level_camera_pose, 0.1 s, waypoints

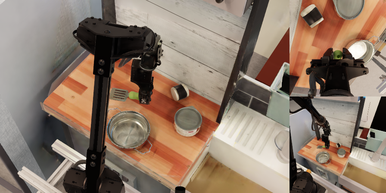R 1 844 576, -7 98 -17, -13 -18 -98, 22. Camera 903, 0 83 56, 100 0 0
R500711394493598483487482402022

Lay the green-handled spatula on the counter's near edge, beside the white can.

R510710381491599487470485406000
